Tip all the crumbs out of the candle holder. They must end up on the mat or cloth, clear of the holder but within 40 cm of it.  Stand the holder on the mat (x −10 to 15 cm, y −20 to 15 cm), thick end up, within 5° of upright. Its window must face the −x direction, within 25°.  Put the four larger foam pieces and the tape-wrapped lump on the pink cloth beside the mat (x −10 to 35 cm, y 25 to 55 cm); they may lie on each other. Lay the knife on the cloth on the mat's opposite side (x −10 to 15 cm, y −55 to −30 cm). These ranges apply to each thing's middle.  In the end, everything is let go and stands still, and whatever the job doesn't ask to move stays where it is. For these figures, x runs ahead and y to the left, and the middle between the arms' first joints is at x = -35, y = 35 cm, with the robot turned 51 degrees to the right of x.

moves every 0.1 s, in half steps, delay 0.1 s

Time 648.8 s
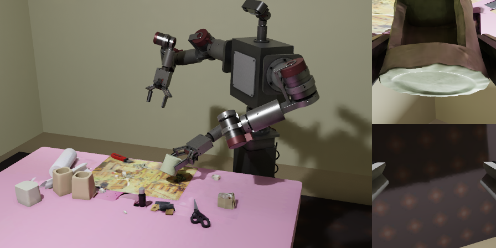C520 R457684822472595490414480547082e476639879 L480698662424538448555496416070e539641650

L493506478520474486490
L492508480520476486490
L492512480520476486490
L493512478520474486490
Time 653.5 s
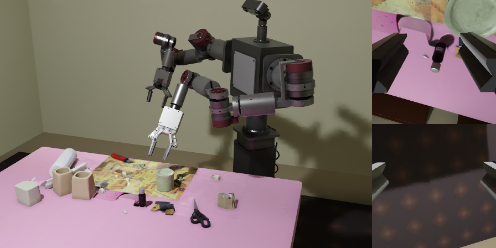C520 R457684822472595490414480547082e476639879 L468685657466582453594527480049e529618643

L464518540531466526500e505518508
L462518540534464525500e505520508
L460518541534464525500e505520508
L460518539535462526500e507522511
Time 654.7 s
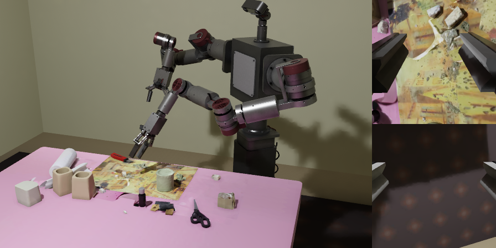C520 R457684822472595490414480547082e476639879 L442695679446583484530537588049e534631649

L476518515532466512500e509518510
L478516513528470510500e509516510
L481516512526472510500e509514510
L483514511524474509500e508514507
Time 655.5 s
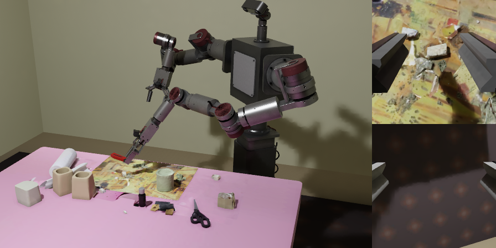C520 R457684822472595490414480547082e476639879 L434700683441580491490504599049e537636651

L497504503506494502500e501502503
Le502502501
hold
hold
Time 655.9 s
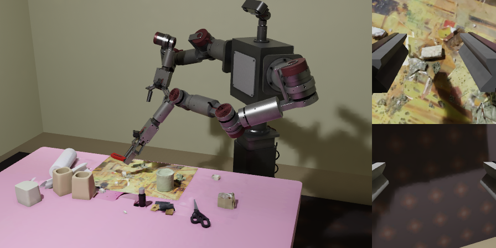C520 R457684822472595490414480547082e476639879 L434701684440580492487500599049e537637652

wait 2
L496512499
L494524498
L494524498500498500500
L494524498
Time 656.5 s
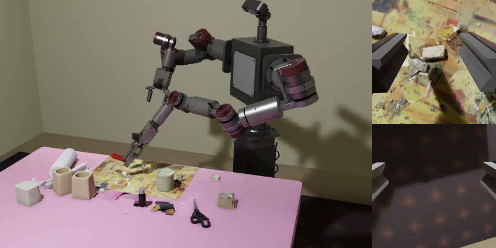C520 R457684822472595490414480547082e476639879 L433704683440580492486500599049e538637653

L492526497e497486509
L492526497498498499500e496484511
L492518497
L494514500
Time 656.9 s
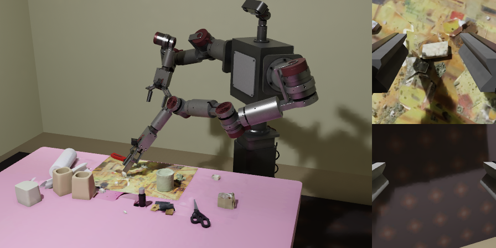C520 R457684822472595490414480547082e476639879 L431710682441580490485501599049e538636655

L496516505
L496516501
L497512503
L499506504e496492499
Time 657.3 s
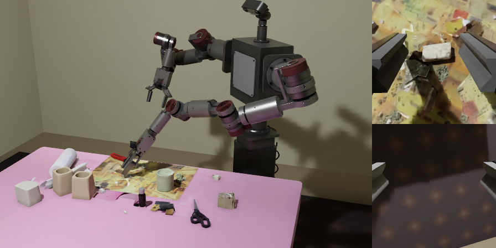C520 R457684822472595490414480547082e476639879 L430714682441580490485501599049e539635659

L500502500500500500495e496494494
L497498497500500500495
L499500497500500500489
L500500500500500500489
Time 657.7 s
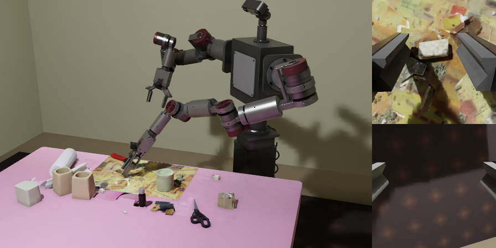C520 R457684822472595490414480547082e476639879 L430714683441580490485501599044e538634659

L498500499500500500489
L498498499500500500489
L500498500500500500489
L500498500500500500489
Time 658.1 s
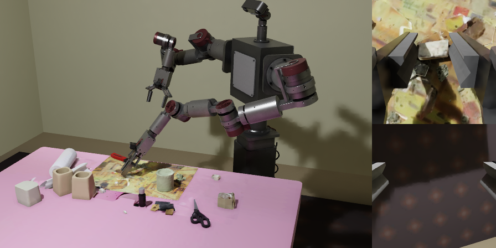C520 R457684822472595490414480547082e476639879 L430714682441580490485501599028e538634659

L499500502500500500489
L500500500500500500495
L500500500500500500495
L498490499500500500495
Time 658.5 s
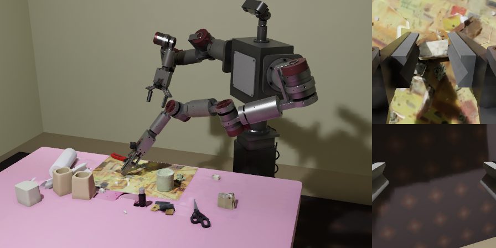C520 R457684822472595490414480547082e476639879 L430714683441580490485501599027e538634659

L499478502500500500505
L500442500
L499410497e472466449
L494398494
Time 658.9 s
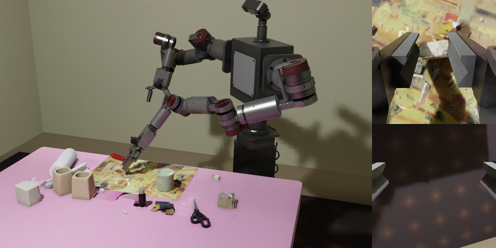C520 R457684822472595490414480547082e476639879 L431706684441580491486501599027e536631655

L494396494
L495436496
L494480498
hold
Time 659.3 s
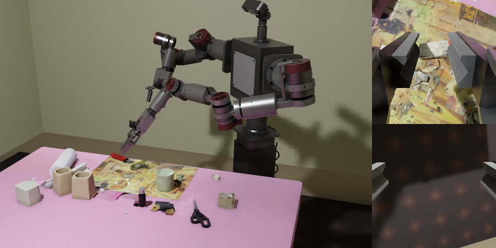C520 R457684822472595490414480547082e476639879 L430690683440580490485501599027e532624650

hold
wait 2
L504500501502500501500e499502491
L511504500507496498500e497502480
L522508497513494494500e494498468
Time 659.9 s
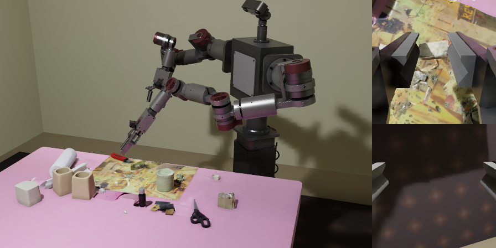C520 R457684822472595490414480547082e476639879 L431690684441580492485499599027e532624649

L536512496517492489500e493494455
L548518492520488486500e493490444
L565520490523486483500e495490432
L583522481523484477500e498488423
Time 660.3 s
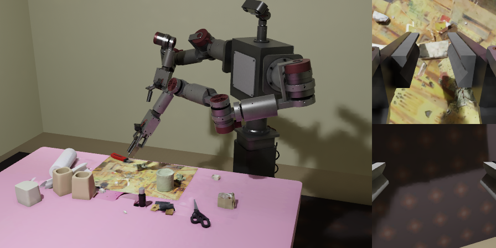C520 R457684822472595490414480547082e476639879 L441694684449586500477486596027e531623639

L601526473520482473500e503486420
L622528469517484470500e507484415
L638528460514484467500e514484414
L649526454510482465500e518482415
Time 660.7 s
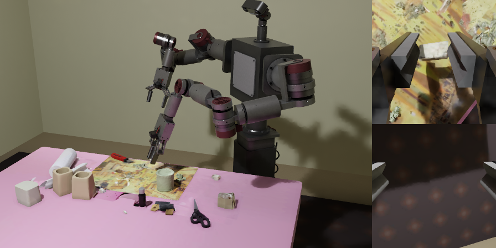C520 R457684822472595490414480547082e476639879 L465700680468594508461479589027e532620622

L657522448507482464500e523482419
L658516444502484465500e527484425
L652512444501486468500e528484434
L638506448499488472500e527486442
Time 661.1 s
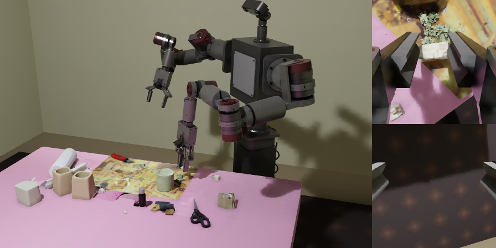C520 R457684822472595490414480547082e476639879 L500705670493599510445488582027e536617606

L614502454496490475500e523488455
L584500467496492482500e517492470
L550498480499496491500e511496481
L518498492e505498491
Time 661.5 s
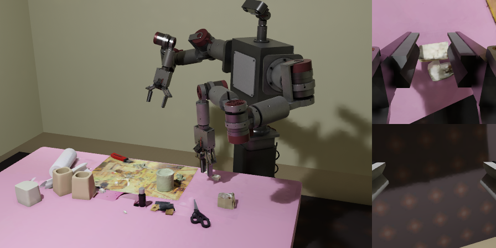C520 R457684822472595490414480547082e476639879 L522705662508599508438498579027e540615598

hold
hold
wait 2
L500512500
L500524500
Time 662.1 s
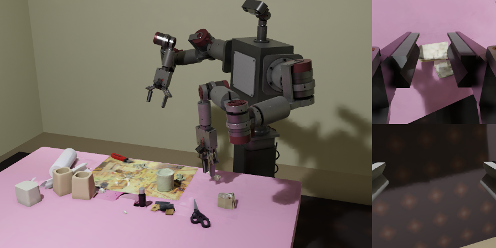C520 R457684822472595490414480547082e476639879 L523705661509599508438499578027e541615596

L501530498
L501530498
L502518501
L502514501
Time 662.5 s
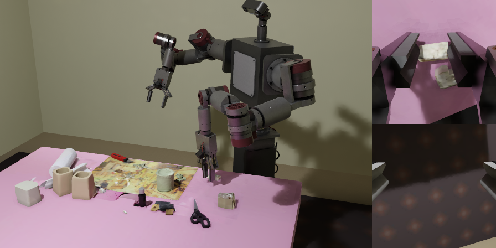C520 R457684822472595490414480547082e476639879 L523711661509599508438499578027e542617597

L500516500
L502514501
L502508501
L500504500498500499514
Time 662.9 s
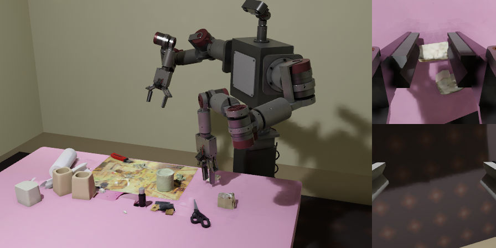C520 R457684822472595490414480547082e476639879 L523713661509599508438499578027e542619597

L500502500500500500512
L500500500500500500508
hold
hold
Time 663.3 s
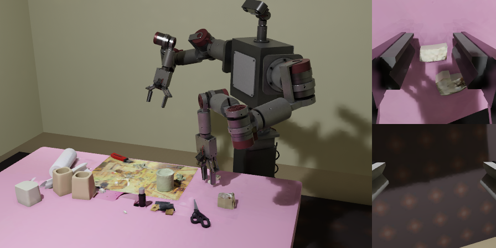C520 R457684822472595490414480547082e476639879 L523714661509599508438499578037e542619597

hold
L500490500
L500480500
L499446502
L499414502
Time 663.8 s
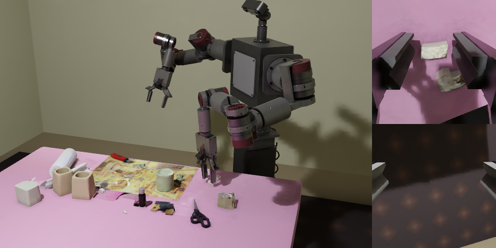C520 R457684822472595490414480547082e476639879 L524710661509599508438500578037e541617597

L496402501
L496402501
L496442501
L496484501
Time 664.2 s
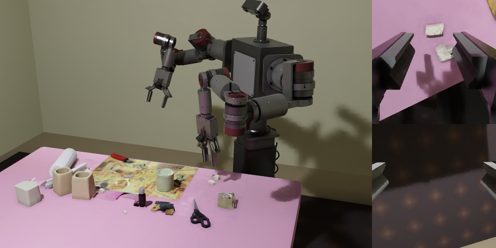C520 R457684822472595490414480547082e476639879 L523692661509599508438500578037e540607597

hold
hold
L495500502e500502500
L480502510503504503500e499504504
L458504521508508507500e496506505
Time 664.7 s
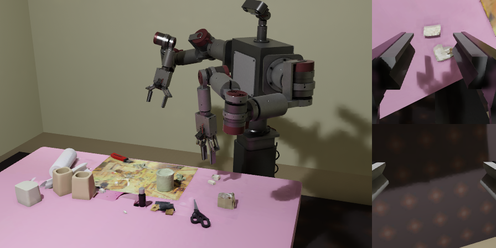C520 R457684822472595490414480547082e476639879 L522691661508599508438499578037e540607597

L440506530511510510500e494510511
L423508536512512515500e489514517
L405508538510516519500e487516523
L393510538510518520500e485518529
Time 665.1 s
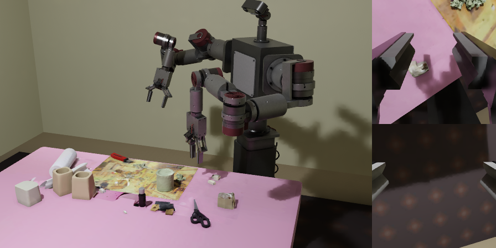C520 R457684822472595490414480547082e476639879 L507692667500599515447487584037e538609600

L385510535508518524500e487522529
L379510529505520527500e487524531
L374512518502524529500e488524534
L375514510500524530500e490526535
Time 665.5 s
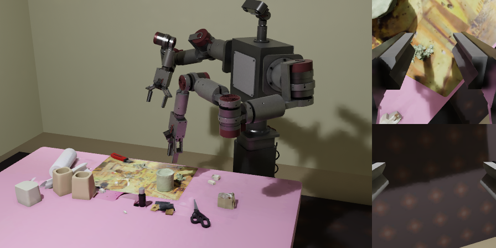C520 R457684822472595490414480547082e476639879 L481694673484596521466474590037e535613606

L379516501495522530500e490526535
L384516490490524528500e491526537
L394518483486524527500e492526540
L403518480484522526500e493526536
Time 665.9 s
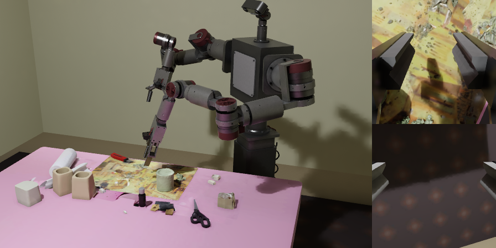C520 R457684822472595490414480547082e476639879 L454696672466592521490475596037e533618613

L414518473483520524500e497524533
L427518472482520521500e497520531
L441518470481518517500e499518527
L453516472483514513500e499516525
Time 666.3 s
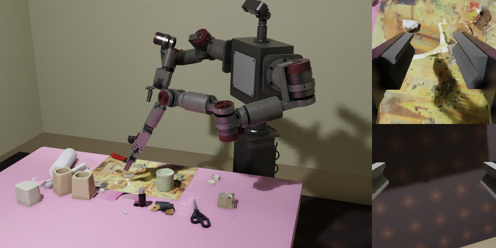C520 R457684822472595490414480547082e476639879 L436700665453587515510489599037e533623620

L465514479485512512500e499514521
L476512485488510509500e502510513
L487508489492504504500e498504510
L496502499e500502506
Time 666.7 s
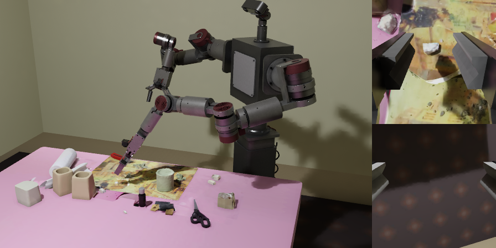C520 R457684822472595490414480547082e476639879 L429702661448585510519500598037e533626623

hold
hold
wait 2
L496512499
L494524498
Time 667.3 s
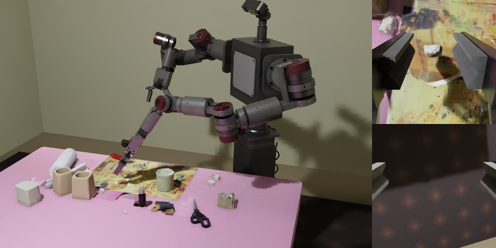C520 R457684822472595490414480547082e476639879 L428702661447585509519501598037e533626624

L498524499
L497524501501502498500
L496526501
L497522503
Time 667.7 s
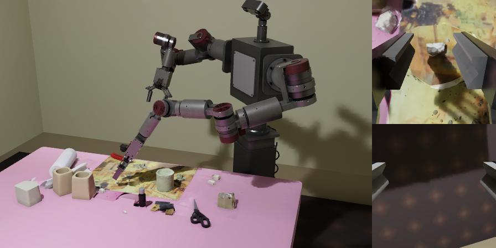C520 R457684822472595490414480547082e476639879 L427707660448585510520501598037e533627627

L497522501
L495522502
L497520503
L498516506
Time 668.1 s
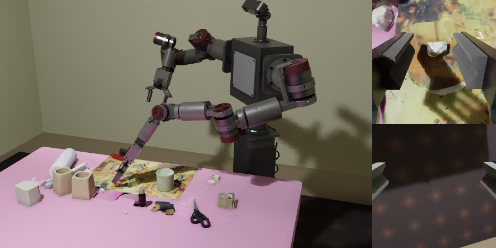C520 R457684822472595490414480547082e476639879 L426712660448585510520501598037e533629631

L499512502
L499508502
L499504502500500500495
L499502502502500501495
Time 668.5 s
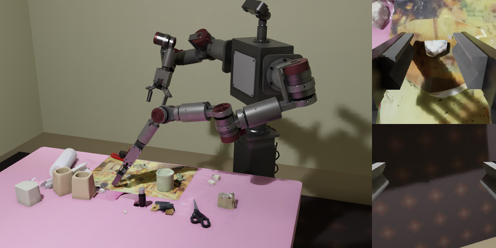C520 R457684822472595490414480547082e476639879 L426714660448585510520501598037e533630633

L500502500500500500489
L500500500500500500489
L500498500500500500489
L501500498500500500489
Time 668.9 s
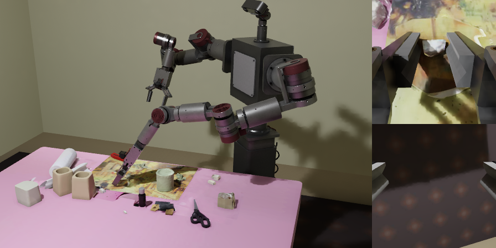C520 R457684822472595490414480547082e476639879 L426714661448585510520500598024e533630633

L500500500500500500489
L499500502500500500491
L499500502500500500495
L500500500500500500495
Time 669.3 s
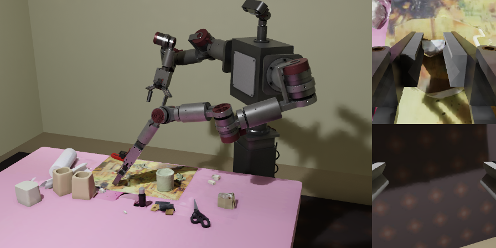C520 R457684822472595490414480547082e476639879 L426714661448585510520500598019e533630633

L500490500500500500495
L500480500500500500505
L500442500
L497410497
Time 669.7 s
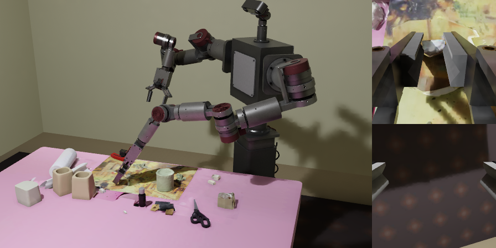C520 R457684822472595490414480547082e476639879 L426711662449585511520500598019e532628632

L494396494
L495396496
L495438496
L496480499
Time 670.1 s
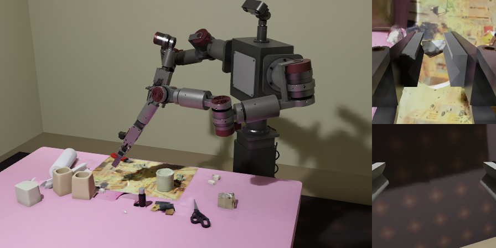C520 R457684822472595490414480547082e476639879 L426692661448585510520500598019e531620626

hold
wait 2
L503500503500502500500e501500496
L516500514496510499500e500498494
L533502527491520497500e502496490
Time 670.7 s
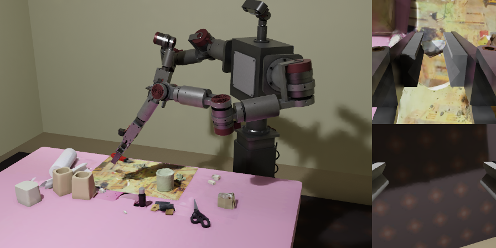C520 R457684822472595490414480547082e476639879 L426690663448585511522501598019e530619625

L549504535486530493500e500494487
L569510540482536491500e502492484
L587512542480542491500e502490477
L603518533476550489500e503488474
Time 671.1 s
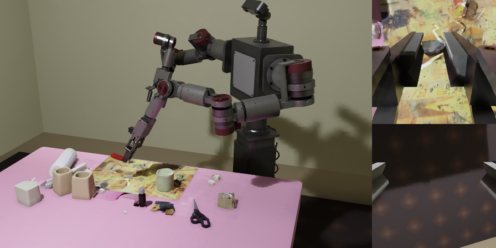C520 R457684822472595490414480547082e476639879 L439693671456589513545510589019e531618623

L618524521473554486500e503488475
L633528510470556483500e504486476
L642530496470558483500e504486476
L646530478468558482500e506488472
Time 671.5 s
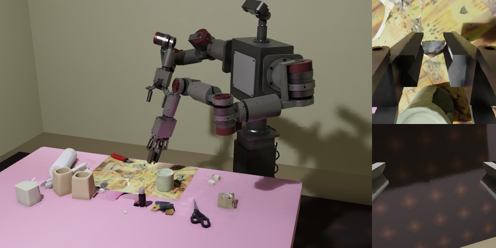C520 R457684822472595490414480547082e476639879 L467699676472595508579519558019e531615618

L647528459469556480500e507488475
L642524449470556478500e507488475
L630518441471552481500e506488479
L616512438474546482500e506488479
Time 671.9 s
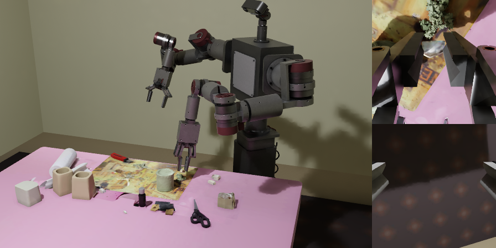C520 R457684822472595490414480547082e476639879 L498705667487599494598514514019e533613613

L599506438478540484500e507490481
L579502446482532485500e505492485
L557500459487524489500e504496489
L530500475493514495500e503498492
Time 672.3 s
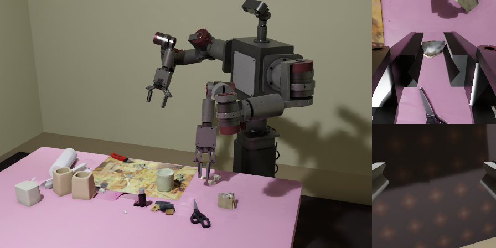C520 R457684822472595490414480547082e476639879 L518706655495598481599502485019e533611610

L510500491e501498496
hold
hold
hold
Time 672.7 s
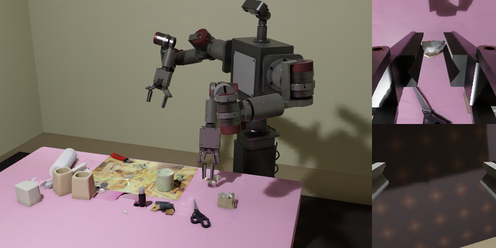C520 R457684822472595490414480547082e476639879 L521706653496598480598500481019e534611609

hold
L500512500
L500524500
L503528499
L503528499
L502518501
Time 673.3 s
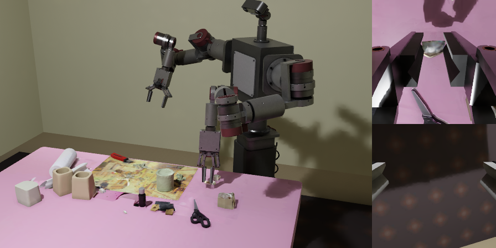C520 R457684822472595490414480547082e476639879 L521710653495598479598500480019e534613609

L502514501
L500516500
L500512500
L502508501
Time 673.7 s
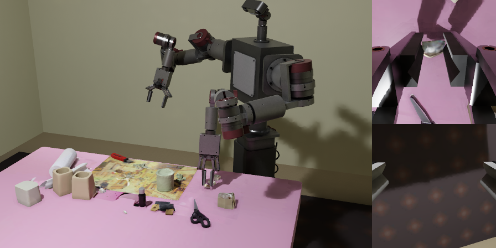C520 R457684822472595490414480547082e476639879 L521713653496598479598500481019e534615609

L502504501500500500516
L500502500500500500516
L500502500500500500511
hold
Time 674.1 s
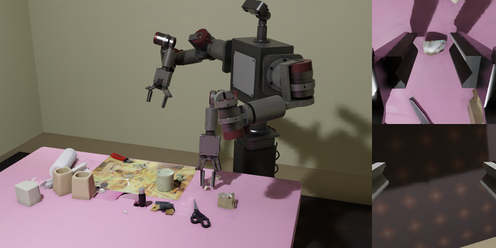C520 R457684822472595490414480547082e476639879 L521714652496598479598500480032e534616609

hold
hold
hold
L500490500
L500480500
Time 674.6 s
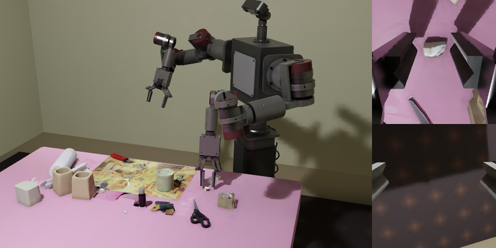C520 R457684822472595490414480547082e476639879 L521714652496598479598500480033e534615609

L498456499500500500510
L498436499500500500510
L496460501500500500507e499488497
L497490501e500506500
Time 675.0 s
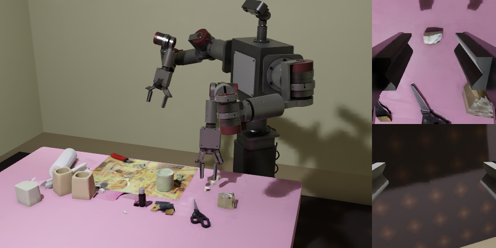C520 R457684822472595490414480547082e476639879 L521705653496598479598500481041e534611609

hold
hold
hold
L491500507501496503500e500502500
L468504525508486507500e499506502
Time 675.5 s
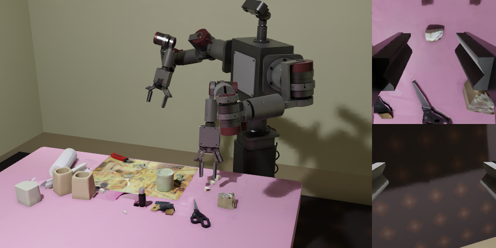C520 R457684822472595490414480547082e476639879 L521705653496598479598500481042e534612608

L438506548518476515500e501512504
L408506567524464521500e500520506
L381504576531452526500e500526513
L358498576537446528500e502532513
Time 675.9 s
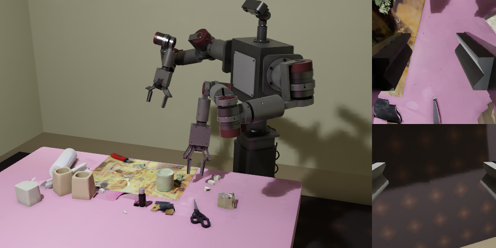C520 R457684822472595490414480547082e476639879 L504706664486599492599514506042e534615610

L338490565539440529500e503536516
L327484548540436529500e502538518
L323480525540436529500e504540518
L327480497540434529500e507542517
